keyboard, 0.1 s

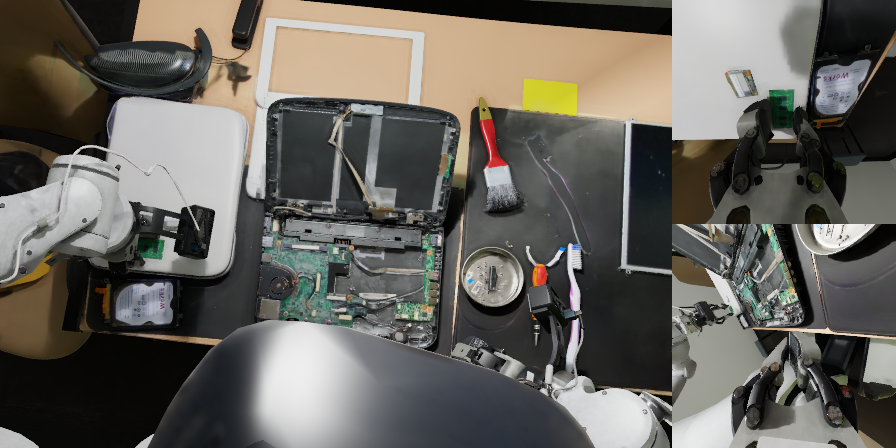R 167 946 22, -62 67 41, 56 74 -37, 0. L -287 973 173, -1 100 0, -11 0 -99, 28. Camera 1024, 0 98 21, 100 0 0

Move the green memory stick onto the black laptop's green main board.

L> d3 r11 s2 x28
